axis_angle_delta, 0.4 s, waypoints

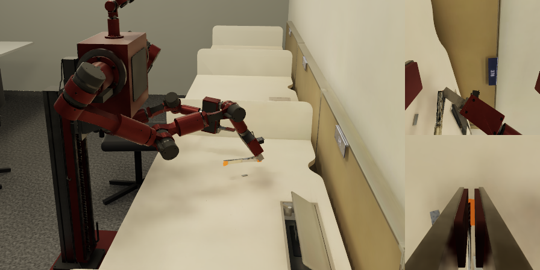R 567 129 79, 47 28 -84, 37 -92 -10, 4. L 442 301 185, 96 -26 -10, 7 -12 99, 92. Camera 516 -1778 871, -10 93 -34, 99 10 0

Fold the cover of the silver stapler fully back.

right position: -2.9 6.2 -4.5; rotation: -0.38 -0.36 0.85 11.6; gripper: 0.0
left gripper: 9.2
